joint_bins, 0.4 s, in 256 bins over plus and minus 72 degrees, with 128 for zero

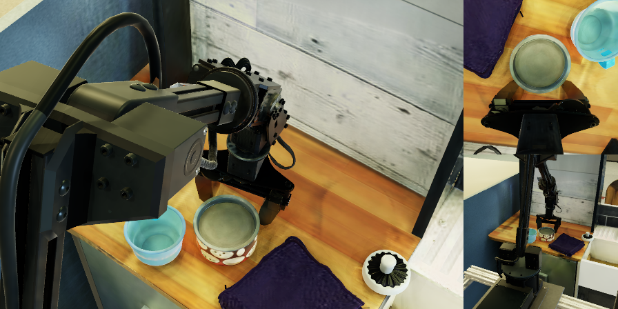R joints 7 26 14 7 49 -10, 340 57 22, -1 8 -100, -21 97 8, 48. Camera 9 -150 595, 52 34 -79, 54 -84 0

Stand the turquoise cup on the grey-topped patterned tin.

128 126 133 129 125 134 255
